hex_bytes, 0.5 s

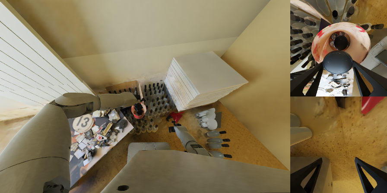R 380 1155 164, -1 100 0, 100 1 1, 89. L -76 840 356, -1 100 0, 59 1 -81, 74. Base. Camera 1002, 1 86 51, 100 -1 0

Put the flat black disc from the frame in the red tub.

80080080080080080001D8EF83AAA080C828829A28800800800
